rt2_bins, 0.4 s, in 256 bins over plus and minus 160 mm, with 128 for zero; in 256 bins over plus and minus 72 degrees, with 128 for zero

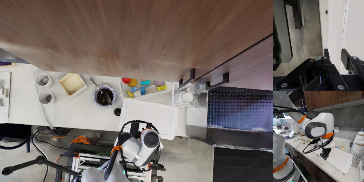R 268 -177 175, 0 2 -100, 100 -4 0, 25. Camera 350 -92 1560, 11 1 -99, 13 -99 1

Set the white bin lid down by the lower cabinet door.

0 117 91 101 128 128 132 255
